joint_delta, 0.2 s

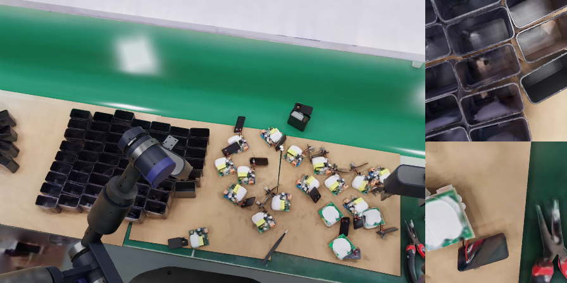R joints 119 -69 -67 -105 14 138 -4, 426 -472 92, 3 1 -100, 0 -100 -1, 90. L joints 55 115 -66 -102 13 127 -16, 420 134 133, 25 -10 -96, -38 -92 0, 90. Camera 7 -38 1205, 42 6 -91, 15 -99 0

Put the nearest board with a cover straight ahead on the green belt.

R502498498501499500501500 L518504580516468450460500
